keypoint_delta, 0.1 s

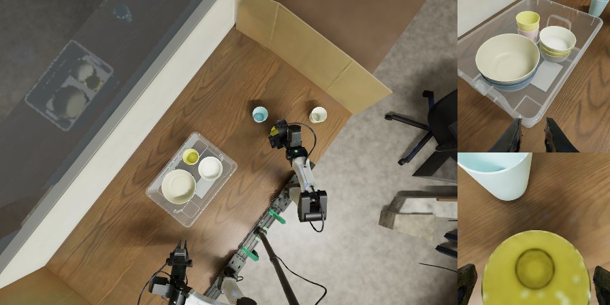R 247 1355 202, -25 82 52, 90 -1 44, 90. L -195 1183 -297, 6 49 87, 100 -1 -7, 20. Camera 1443, 0 100 7, 100 0 0

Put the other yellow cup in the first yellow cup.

R499505503504502497496504493 L500500500505499500496499501
